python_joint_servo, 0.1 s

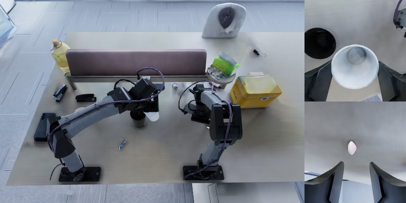R joints 1 100 63 -57 14 -65, 268 -378 56, -7 -25 -97, 92 -39 4, 46. L joints -56 99 97 -50 -16 -45, 264 -41 225, 56 -33 -76, -18 -94 27, 76. Camera -177 -48 954, 55 -1 -84, -1 -100 0
right.servo_j([0.017, 1.748, 1.104, -0.997, 0.250, -1.135])
right.gripper.move(0.046)
left.servo_j([-0.977, 1.731, 1.690, -0.875, -0.282, -0.786])
left.gripper.move(0.076)

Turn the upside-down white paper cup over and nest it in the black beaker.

right.servo_j([0.017, 1.747, 1.102, -1.033, 0.254, -1.136])
left.servo_j([-0.976, 1.728, 1.689, -0.867, -0.281, -0.789])
left.gripper.move(0.035)
